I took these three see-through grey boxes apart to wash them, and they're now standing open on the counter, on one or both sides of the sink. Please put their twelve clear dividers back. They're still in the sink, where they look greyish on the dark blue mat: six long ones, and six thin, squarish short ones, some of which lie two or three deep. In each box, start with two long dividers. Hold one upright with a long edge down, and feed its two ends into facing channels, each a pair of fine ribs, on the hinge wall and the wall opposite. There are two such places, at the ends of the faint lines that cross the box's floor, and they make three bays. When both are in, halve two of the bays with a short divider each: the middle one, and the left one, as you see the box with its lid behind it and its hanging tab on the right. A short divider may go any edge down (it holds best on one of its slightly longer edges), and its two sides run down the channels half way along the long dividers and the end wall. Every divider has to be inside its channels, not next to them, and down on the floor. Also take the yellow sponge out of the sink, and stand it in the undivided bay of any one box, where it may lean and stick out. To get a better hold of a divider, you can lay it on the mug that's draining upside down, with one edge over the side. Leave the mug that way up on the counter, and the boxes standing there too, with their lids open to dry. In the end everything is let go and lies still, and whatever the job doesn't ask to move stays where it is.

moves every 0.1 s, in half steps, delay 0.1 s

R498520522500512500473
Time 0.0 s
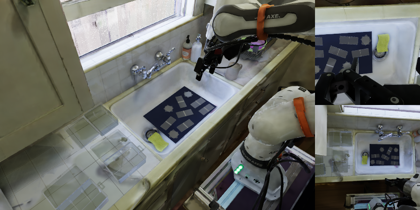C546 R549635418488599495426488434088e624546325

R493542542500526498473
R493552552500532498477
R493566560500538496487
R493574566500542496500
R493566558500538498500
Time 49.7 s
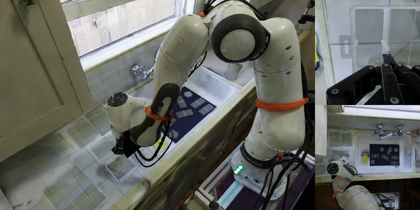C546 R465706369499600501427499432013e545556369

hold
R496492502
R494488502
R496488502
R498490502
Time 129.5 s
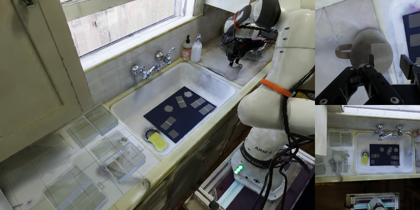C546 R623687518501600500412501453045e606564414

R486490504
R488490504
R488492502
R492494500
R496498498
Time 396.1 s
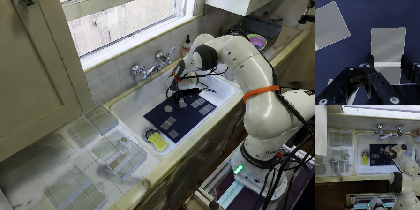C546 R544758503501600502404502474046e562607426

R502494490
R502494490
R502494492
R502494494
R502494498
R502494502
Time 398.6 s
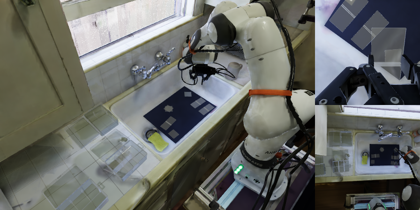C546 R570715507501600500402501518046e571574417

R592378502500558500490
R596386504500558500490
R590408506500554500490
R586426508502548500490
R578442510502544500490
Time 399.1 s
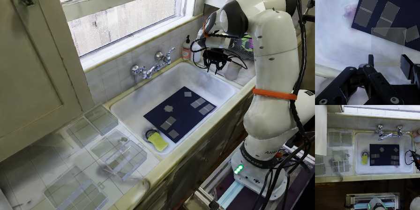C546 R589694507501600499412501548046e578562410

R580456512502542500490
R582462514502542500490
R584464518502540498490
R560472519502532498490
R561472523502530498490
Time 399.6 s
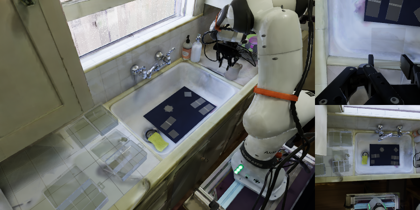C546 R607686507500600499427501568046e583559409

R565474527502532500490
R579472532500536498490
R567476532500530498490
R565480533502528498490
R557488535502526496490
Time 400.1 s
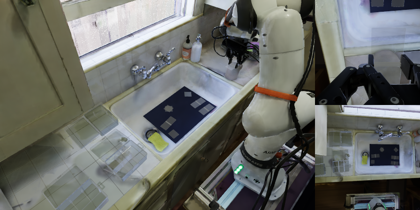C546 R619682508499600499438500578046e587559409

R553494537500526496490
R549496537500524496490
R545498537500520496490
R531502535500514494490
R519510536500512494490
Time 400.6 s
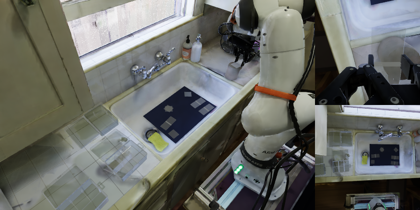C546 R628680509498600499447499585046e590560411

R509516538500510494490
R505520538500508494490
R505522540500508494490
R505522540500508496490
R505522540502508496490
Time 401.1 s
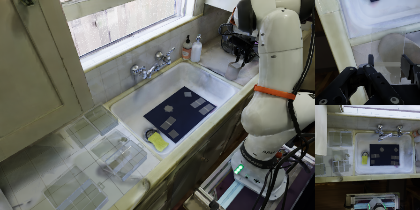C546 R629682510498600499449500586046e590561412

R505516538502506496490
R505512534502506496490
R503508534502506496490
R503506532502506496490
R503504530502506496490
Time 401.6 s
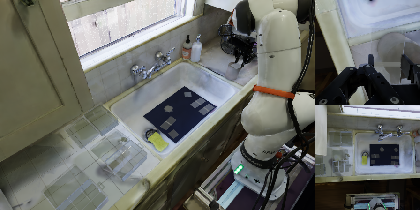C546 R629684511498600499450500586046e589564414

R503504530502506496490
R503506526
R504506520
R504504510
R504502504
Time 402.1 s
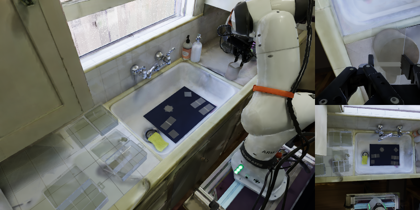C546 R629685515499600500452500588046e589565416

R502498498
R500496496
R500494496
R498496496
R498496494
R498496494
R498496494
R498496494
R498496494
R498496494
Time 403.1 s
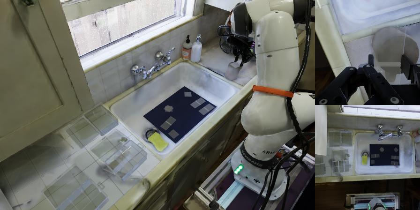C546 R629685516500600500452500588046e589566416

R498496494
R498498494
R498500494
R498500494
R498500496
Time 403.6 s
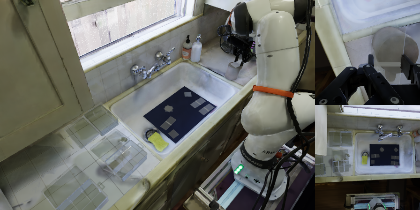C546 R629684515500600500452500588046e589566416

hold
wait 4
R498508502
R498514502
R498518504
R500518506
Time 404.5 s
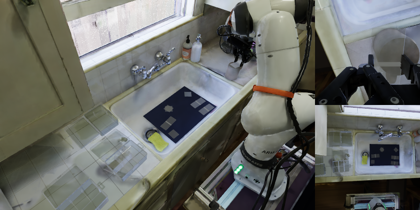C546 R629685515500600499452500588046e589565416

R502520508
R506524508
R508524510
R508522512
R510520514
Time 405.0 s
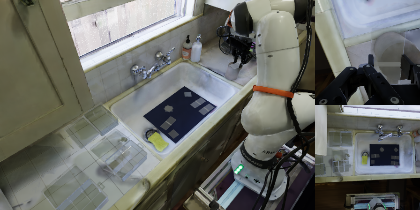C546 R628686514499600498451501587046e589566416

R510516514
R510516516
R510514516
R510514514
R506510512
R504506512
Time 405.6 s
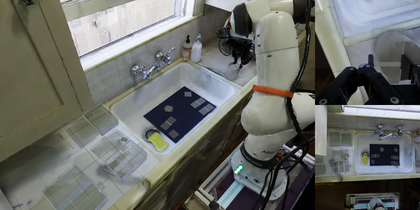C546 R629688514500600499452501588046e589567417

R500500510
R500498510
R500496506
hold
hold
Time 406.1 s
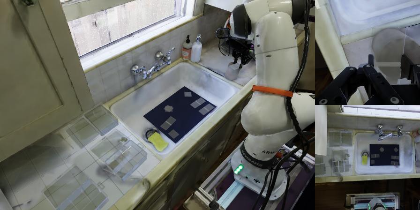C546 R629688516500600500452500588046e589567417

R498500496
R498500496
R498500496
R498500496
R498500496
R498500496
R498500496
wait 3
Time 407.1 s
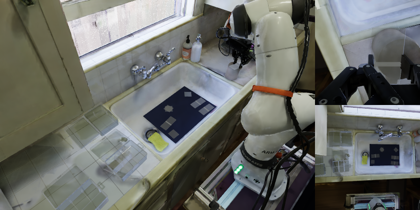C546 R629689516500600500452500588046e589568418

hold
R500504500
R500508500
R500508500
R500508500
R502506500500500500515
R502504500500500500515
R502502502500500500515
R502500502500500500509
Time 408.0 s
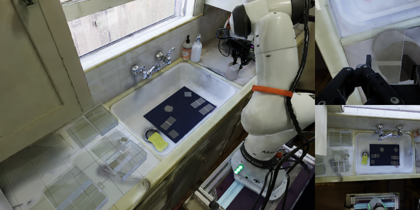C546 R629690515500600499452501588061e589568418

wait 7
R500484498
R502468496
R506450486
R513436474
R521436460510500504500
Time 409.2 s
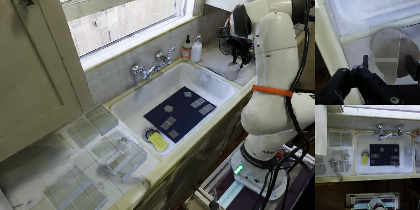C546 R629686517499600500452500588061e590566417

R527442453518500508500
R529462443530500517500
R531478439539500523500
R529488437545500527500
R529490435547500525500
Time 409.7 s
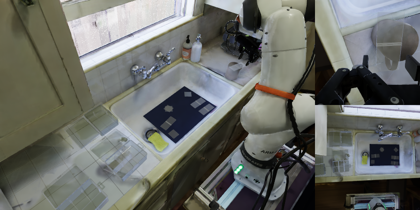C546 R637681513489598518453479586061e596559410

R525488437547500525500
R523486441547500523500
R519488446547500523479
R517492450548500521479
R511498456548502521483
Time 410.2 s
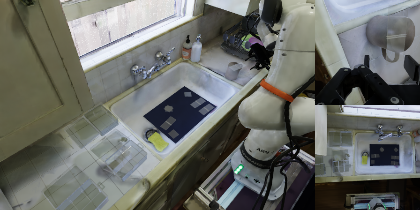C546 R643681508473584547460446574047e607554404

R503504462545500523493
R497510468545500523500
R495516474545500523500
R492526480543500523500
R490534482541500523500
